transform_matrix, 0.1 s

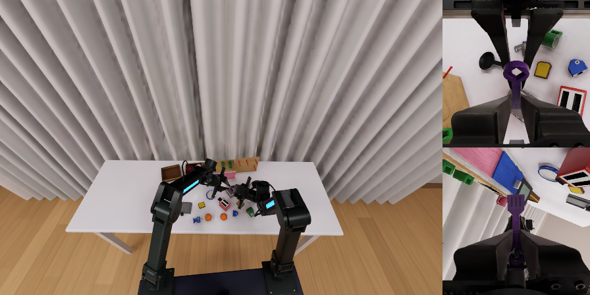R 384 -94 146, 57 76 -31, -80 43 -43, 9. L 400 -75 136, 4 -69 -73, -80 42 -44, 9. Camera -112 -5 1016, 68 -4 -73, -6 -100 0
right matrix: 0.192 -0.798 0.571 0.384 -0.488 0.427 0.761 -0.094 -0.851 -0.425 -0.307 0.146; gripper: 0.009
left matrix: -0.601 -0.798 0.039 0.400 -0.597 0.416 -0.686 -0.075 0.531 -0.436 -0.727 0.136; gripper: 0.009

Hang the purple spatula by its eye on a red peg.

right matrix: 0.192 -0.798 0.571 0.384 -0.488 0.427 0.761 -0.094 -0.851 -0.425 -0.308 0.146; gripper: 0.000
left matrix: -0.601 -0.798 0.039 0.400 -0.597 0.416 -0.686 -0.074 0.531 -0.435 -0.727 0.136; gripper: 0.000
